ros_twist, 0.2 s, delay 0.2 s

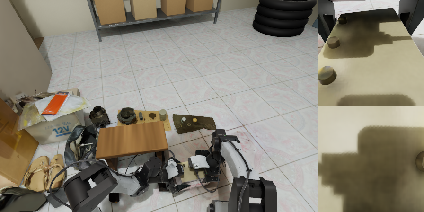R 188 -215 102, -1 40 -92, 99 13 5, 98. L 177 -135 103, 11 -94 -33, -99 -10 -4, 98. Camera -120 -25 877, 70 -2 -72, -7 -100 -4

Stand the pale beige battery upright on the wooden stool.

right_twist: {linear: {x: 0.002, y: 0.000, z: -0.001}, angular: {x: 0.00, y: 0.00, z: 0.00}}
right_gripper: {position: 0.098}
left_twist: {linear: {x: 0.000, y: 0.000, z: 0.000}, angular: {x: 0.00, y: 0.00, z: 0.00}}
left_gripper: {position: 0.098}
